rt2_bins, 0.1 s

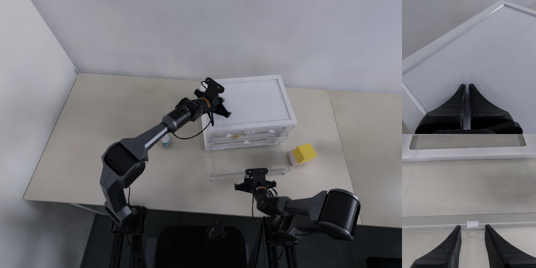R 186 -187 42, 64 8 -77, 14 -99 1, 29. L 435 -35 243, 63 -49 -60, -61 -79 0, 3. Camera -91 24 969, 45 1 -89, 6 -100 2

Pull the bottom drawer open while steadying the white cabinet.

0 128 128 129 128 128 129 109 128 128 128 128 128 129 247
